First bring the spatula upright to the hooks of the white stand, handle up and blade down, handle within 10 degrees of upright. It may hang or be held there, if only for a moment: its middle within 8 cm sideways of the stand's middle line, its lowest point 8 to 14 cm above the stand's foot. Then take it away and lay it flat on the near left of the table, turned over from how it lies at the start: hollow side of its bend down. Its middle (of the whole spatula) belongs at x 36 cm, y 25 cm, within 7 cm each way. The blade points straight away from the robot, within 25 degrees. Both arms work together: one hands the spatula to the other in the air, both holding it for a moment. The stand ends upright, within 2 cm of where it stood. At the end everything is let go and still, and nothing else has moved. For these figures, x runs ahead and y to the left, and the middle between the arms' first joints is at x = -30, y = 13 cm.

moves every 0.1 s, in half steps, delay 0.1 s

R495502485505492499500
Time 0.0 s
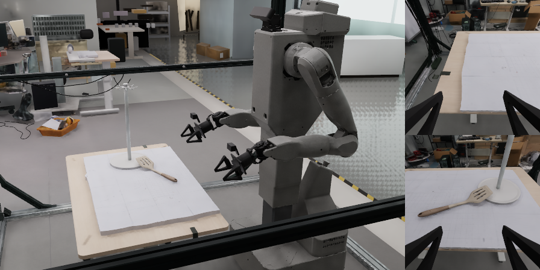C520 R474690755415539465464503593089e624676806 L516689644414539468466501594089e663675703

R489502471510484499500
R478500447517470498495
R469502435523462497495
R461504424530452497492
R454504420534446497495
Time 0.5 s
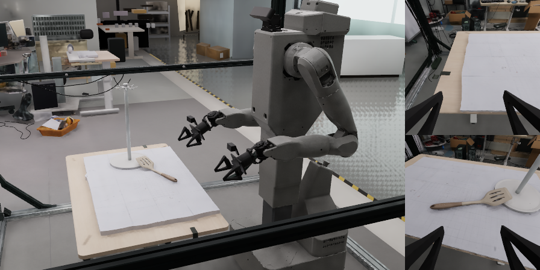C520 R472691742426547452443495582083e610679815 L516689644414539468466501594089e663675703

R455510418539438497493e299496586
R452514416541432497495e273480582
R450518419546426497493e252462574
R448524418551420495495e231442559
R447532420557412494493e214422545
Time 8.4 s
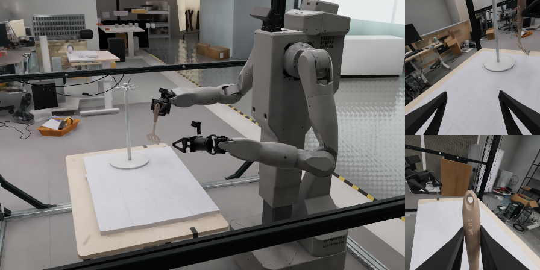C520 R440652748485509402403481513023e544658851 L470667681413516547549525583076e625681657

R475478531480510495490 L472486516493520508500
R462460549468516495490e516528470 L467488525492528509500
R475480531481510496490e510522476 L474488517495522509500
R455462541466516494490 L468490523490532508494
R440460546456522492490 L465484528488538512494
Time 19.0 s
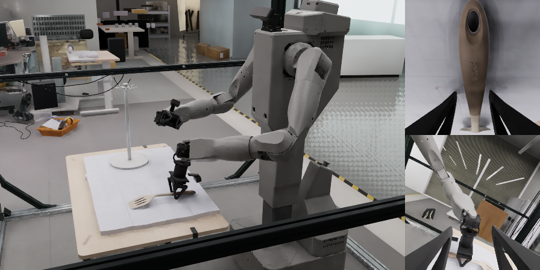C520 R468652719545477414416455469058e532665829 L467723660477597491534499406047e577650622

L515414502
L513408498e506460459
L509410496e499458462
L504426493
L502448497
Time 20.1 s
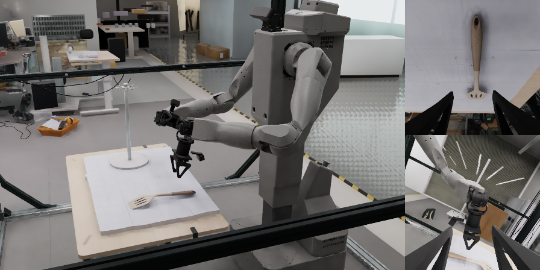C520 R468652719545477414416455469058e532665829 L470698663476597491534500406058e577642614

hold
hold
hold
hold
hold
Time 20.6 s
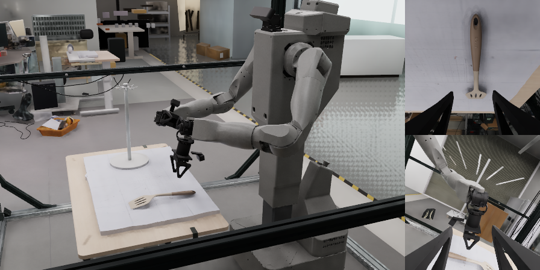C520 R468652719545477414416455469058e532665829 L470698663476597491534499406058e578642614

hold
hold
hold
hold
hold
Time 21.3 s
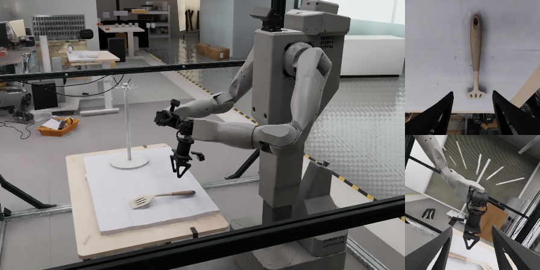C520 R468652719545477414416455469058e532665829 L470698663476597491534499406058e578642614

done
